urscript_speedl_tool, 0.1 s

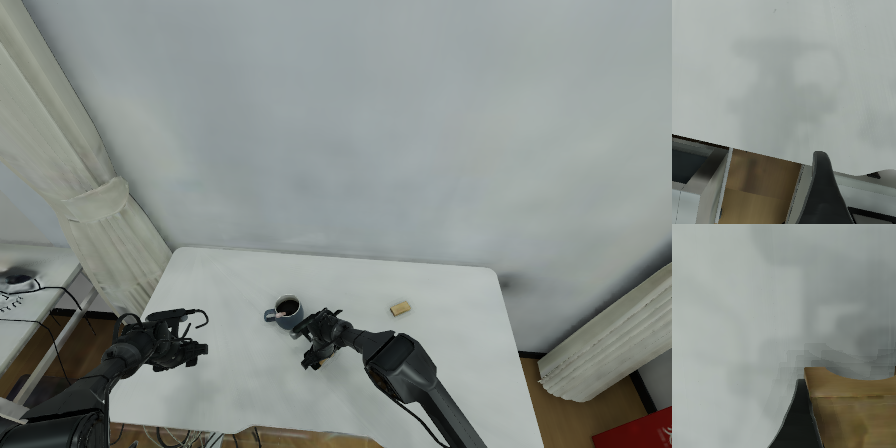R -37 1008 388, -3 100 3, 74 0 68, 60. L -360 819 309, -4 98 18, 99 1 16, 44. Camera 1036, 0 74 67, 100 0 0

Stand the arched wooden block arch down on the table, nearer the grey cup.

speedl(in_tool([-0.004, 0.000, 0.018, 0.01, -0.03, 0.00]), a=5) # right
rq_move(131) # right
speedl(in_tool([-0.006, -0.003, 0.001, 0.00, 0.00, 0.00]), a=5) # left
rq_move(141) # left
